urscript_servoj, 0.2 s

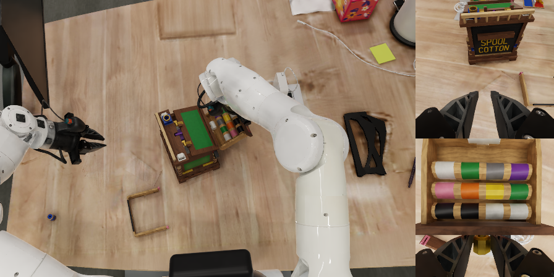R joints -159 88 126 -59 39 20 65, 546 -140 153, 10 -29 -95, 95 31 1, 20. L joints 139 43 -97 -76 -83 -18 -58, 458 290 190, 13 -63 -76, -98 -20 0, 17. Camera 16 -1 1169, 40 -2 -91, -7 -100 -1
servoj([-2.7798, 1.5304, 2.1991, -1.0374, 0.6868, 0.3419, 1.1313]) # right
rq_move(192) # right
servoj([2.4249, 0.7444, -1.6934, -1.3332, -1.4507, -0.3057, -1.0163]) # left
rq_move(203) # left

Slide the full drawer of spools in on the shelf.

servoj([-2.7785, 1.5422, 2.2049, -1.0411, 0.6924, 0.3541, 1.1305]) # right
rq_move(255) # right
